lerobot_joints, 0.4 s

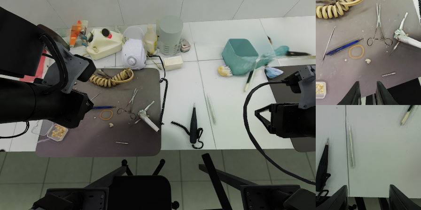R joints 30 73 71 -66 12 26, 257 -229 211, 42 1 -91, 4 -100 1, 47. L joints -19 82 83 -74 0 2, 279 241 229, 29 -10 -95, -36 -93 -1, 19. Camera 177 66 534, 31 -2 -95, -1 -100 1
{"right_j1.pos": 30.4, "right_j2.pos": 72.8, "right_j3.pos": 70.5, "right_j4.pos": -65.8, "right_j5.pos": 11.8, "right_j6.pos": 25.5, "right_grip.pos": 47, "left_j1.pos": -19.4, "left_j2.pos": 81.5, "left_j3.pos": 83.5, "left_j4.pos": -74.5, "left_j5.pos": -0.2, "left_j6.pos": 1.7, "left_grip.pos": 19}

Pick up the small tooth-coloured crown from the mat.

{"right_j1.pos": 49.3, "right_j2.pos": 88.9, "right_j3.pos": 67.9, "right_j4.pos": -55.1, "right_j5.pos": 20.7, "right_j6.pos": 53.5, "right_grip.pos": 47, "left_j1.pos": -33.4, "left_j2.pos": 96.5, "left_j3.pos": 82.8, "left_j4.pos": -66.4, "left_j5.pos": -0.8, "left_j6.pos": -1.0, "left_grip.pos": 19}
